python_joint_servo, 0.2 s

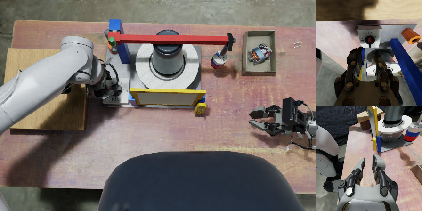R joints 9 -34 -73 -77 -46 -35 -70, 314 -260 167, 11 96 -26, 96 -17 -23, 21. L joints 19 -46 -6 -89 -145 43 60, 415 193 133, 0 -13 -99, 100 0 0, 31. Camera 188 23 1067, 17 0 -98, 3 -100 0
right.servo_j([0.163, -0.595, -1.277, -1.337, -0.804, -0.610, -1.220])
right.gripper.move(0.021)
left.servo_j([0.339, -0.804, -0.106, -1.550, -2.529, 0.745, 1.049])
left.gripper.move(0.031)

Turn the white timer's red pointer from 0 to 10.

right.gripper.move(0.022)
left.servo_j([0.331, -0.828, -0.070, -1.521, -2.511, 0.731, 1.009])
left.gripper.move(0.030)
